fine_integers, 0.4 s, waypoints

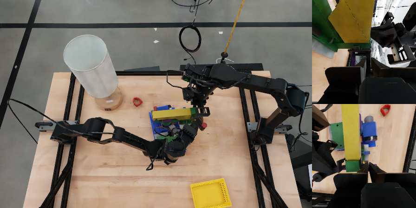R 116 -134 177, -3 23 -97, 99 11 0, 0. L 26 -147 174, 78 -62 -3, 1 -3 100, 10. Camera -271 15 1049, 40 1 -92, 1 -100 -1
11616,-13399,17705,-19727,-22059,-2300,0,2572,-14674,17388,14909,7052,7094,962

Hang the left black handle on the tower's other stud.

10717,-13505,17641,-19674,-22096,-2344,0,2969,-14542,17377,14882,7071,7083,0
